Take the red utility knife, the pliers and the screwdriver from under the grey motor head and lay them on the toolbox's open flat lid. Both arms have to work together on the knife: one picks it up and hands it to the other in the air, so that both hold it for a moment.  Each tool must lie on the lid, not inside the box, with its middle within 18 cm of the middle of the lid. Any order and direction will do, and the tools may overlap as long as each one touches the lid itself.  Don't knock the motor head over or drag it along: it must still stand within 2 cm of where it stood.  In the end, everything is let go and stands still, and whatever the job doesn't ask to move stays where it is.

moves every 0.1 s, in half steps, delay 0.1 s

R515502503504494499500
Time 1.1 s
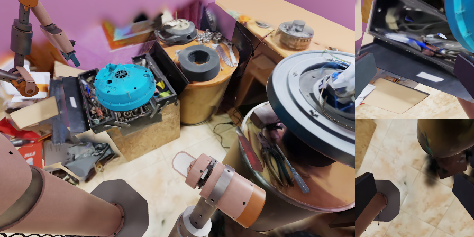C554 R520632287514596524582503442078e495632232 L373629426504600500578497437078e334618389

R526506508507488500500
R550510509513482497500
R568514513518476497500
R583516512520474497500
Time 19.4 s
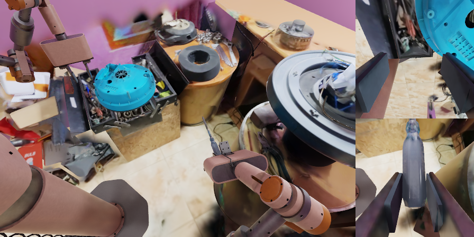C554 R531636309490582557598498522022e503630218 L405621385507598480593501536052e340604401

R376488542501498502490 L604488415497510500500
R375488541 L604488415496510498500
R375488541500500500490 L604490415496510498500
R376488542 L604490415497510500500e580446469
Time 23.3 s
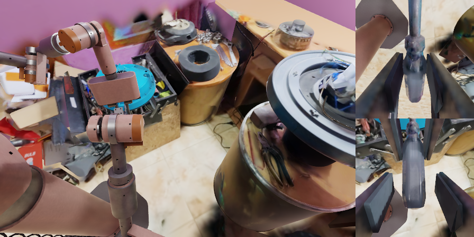C554 R453629335488582556598500521041e470635248 L452630344506596474597500523022e375590383

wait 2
R501484489
R505466476
R534458466503500500537 L482500509
R562462460503500500537e564490494 L465502520500498500490
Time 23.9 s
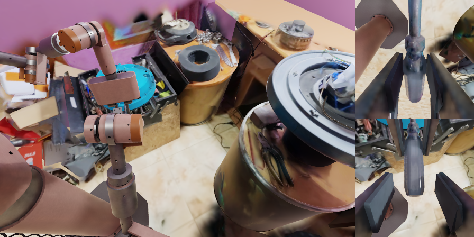C554 R454625332487582556598501521051e472635248 L452630344506596474597500523022e373591384

R597490466506502501517e577498456 L435504537500494500490
R622514475507502500500 L412504550500494500490
R632528472 L395506560500494500490
R629528471504504502500 L391506561500494500490e407554533
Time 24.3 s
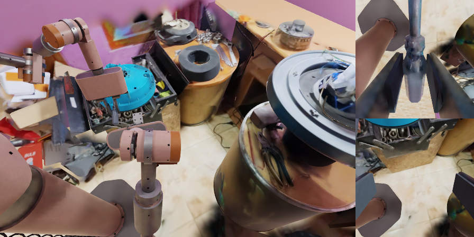C554 R474623325487579559598500522078e484634240 L437631352507597475596500527022e362597391

R628528473506504501500 L386506565500492500490e403556524
R628528470504504502500 L386506562500492500490
R626528471504504502500 L388506564500492500490
R628528473505504504500 L387506567500492500490
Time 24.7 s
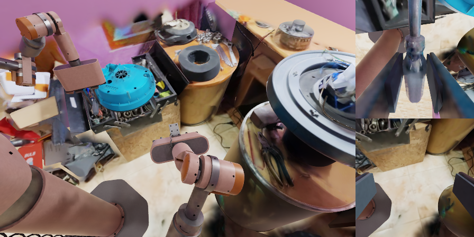C554 R500628320487577563598499521078e493634224 L414632365508597475595500532022e342606398

R629528471505504504500 L386506565500492500490e386526519
R626526471504504502500 L388508564500492500490e385522511
R628526470504504502500 L390516570500492500490
R628526473504504502500 L393524574501492502490
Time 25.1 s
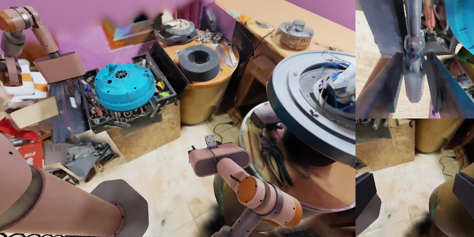C554 R526634315487574566598499520078e500631214 L391633378510596475593500537022e318610402

R626526474505504504500 L404540582501492502490
R628526473505504504500 L415552586
R628526473505504504500 L438562583
R628524473507504502500 L458568577
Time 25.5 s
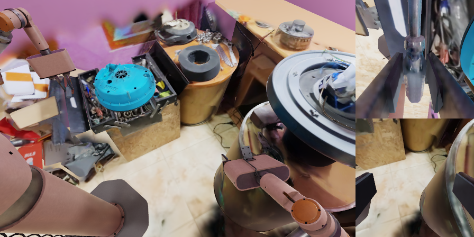C554 R552640309487572568598500518078e508627211 L373642395510597476592500539022e295610403

R628522473507504502500 L477554555e468508484
R626526474505502504500 L485538537e486510488
R614520478504502502500 L494518515
R605516480504504502500 L498506504
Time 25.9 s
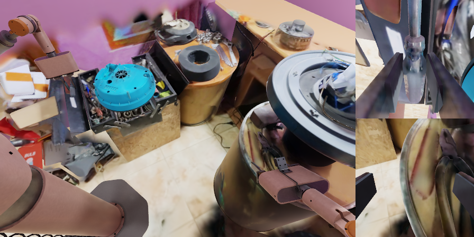C554 R578645304487569572598500518078e518620213 L368651405510597476592500540022e287610401

R579512485
R551508491
R525504493
R507500500
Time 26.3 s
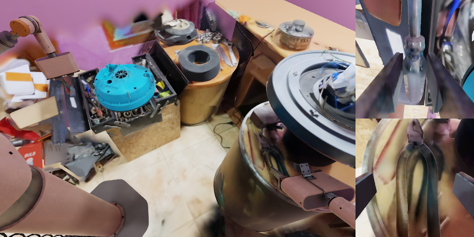C554 R593647301488567573599500516078e526613216 L368652405510597476591501540022e287610401

hold
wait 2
R499518506 L500514500
R497534512497498500500 L500528500
R493542520 L500536500
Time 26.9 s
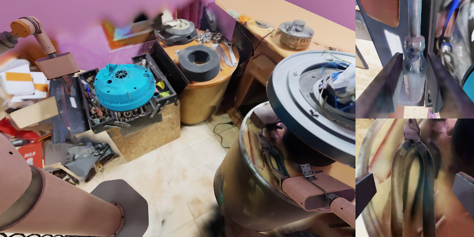C554 R594649301488568572599500516078e526612217 L368653405510597476592500540022e287611400

R494540528 L499538498
R493528533 L499532498
R492516539 L499526498
R492512539 L499522498
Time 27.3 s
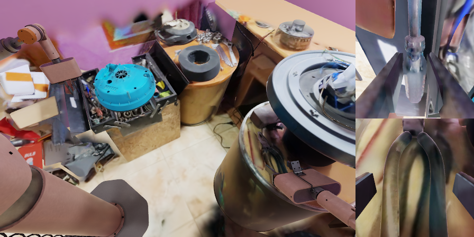C554 R592656307488569572599500516078e525613221 L368660405510597476592500540022e285613398

R492510536 L499522498
R496506521 L500512500
R499502506 L500504497
R500500500500498500460 L502500499500498500514
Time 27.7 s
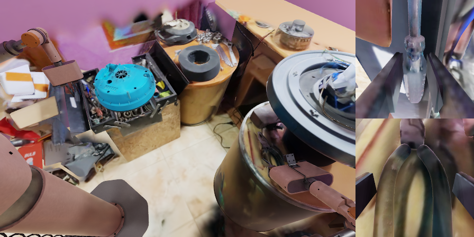C554 R592658313488568572599500516078e525613225 L368664405510597476592500540022e285614397

R500500500500498500460 L500500500500498500510
R500500500500500500460 L500500500500500500506
R500502500500500500460
R500502500500500500460
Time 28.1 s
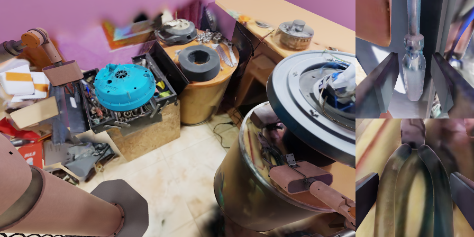C554 R591658313487568572599501517068e525612225 L368664405510597476591500540032e285614397

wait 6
R501480492 L500482500
R503460485 L500462500
R479434483 L495432506
R460412480502498499490 L490410513
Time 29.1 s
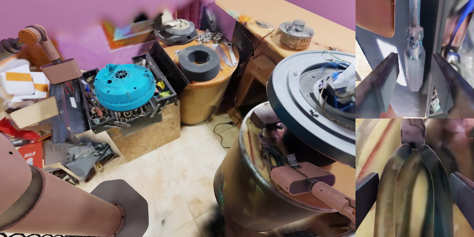C554 R590654311487569571599502517068e525613223 L368659405510597476591501540032e286612399

R417444501500494497490 L472406539500500500539
R383480519500492497490 L456408561500500500539
R364498529502490499490 L450422569502498499519e481458527
R364502529500492500490 L453436564e482466519
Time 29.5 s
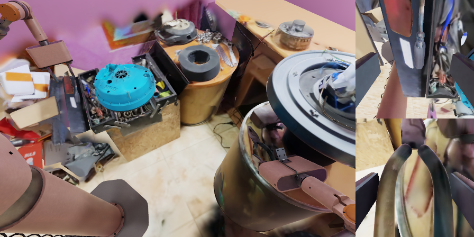C554 R573643312485569571598501520068e517620218 L361640413510596476592500540070e284604405

R366500530500492500490 L465454547
R366500530500492500490 L476470534
R366500530500492500490 L488486517
R366498530502492499490 L495496504
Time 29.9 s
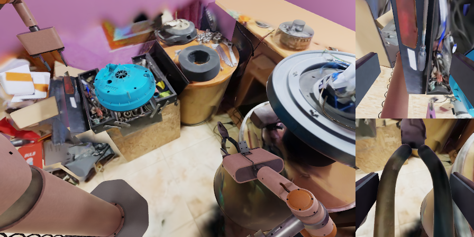C554 R545643318482569570597501524068e504629216 L355632422511597476591500541070e281599408

R366498530500492500490
R364498529500492500490e430530514
R366498530502490499490e428526518
R368498531501492502490
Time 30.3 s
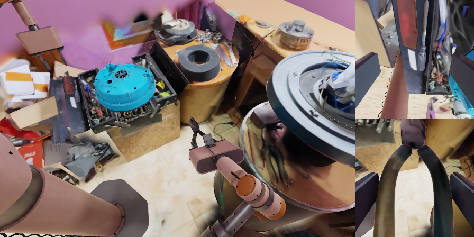C554 R518643324479569569596500529068e490635218 L354631422511597476591500541070e281598408

R365498531501492502490
R362496530502492499490
R365496528500492500490
R366496530500492500490
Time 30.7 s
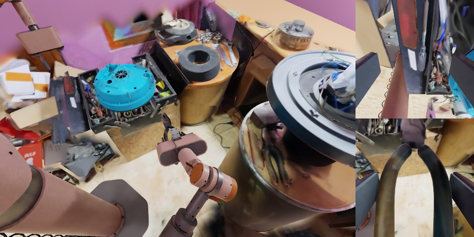C554 R491643331476569568594501533068e476639220 L354631422511597476591500541070e281598408

R365498531500492500490
R364496529500492500490
R365496531500492500490
R363496532503490500490
